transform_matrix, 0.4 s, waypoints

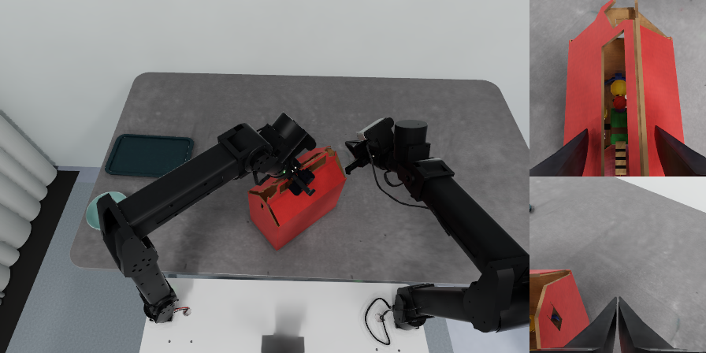R 378 -165 207, 68 53 -51, 62 -79 -1, 0. L 280 -27 222, 35 -43 -83, -78 -62 0, 49. Camera -137 34 872, 53 2 -85, 3 -100 -1
right matrix: 0.403 0.618 0.675 0.378 0.311 -0.786 0.535 -0.165 0.861 -0.006 -0.509 0.207; gripper: 0.000
left matrix: 0.517 -0.782 0.348 0.280 -0.651 -0.623 -0.434 -0.027 0.556 -0.003 -0.831 0.222; gripper: 0.049

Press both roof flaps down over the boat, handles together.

right matrix: 0.409 0.610 0.679 0.378 0.313 -0.793 0.523 -0.165 0.857 -0.002 -0.515 0.207
left matrix: 0.513 -0.782 0.355 0.282 -0.646 -0.623 -0.441 -0.029 0.565 -0.003 -0.825 0.210; gripper: 0.027
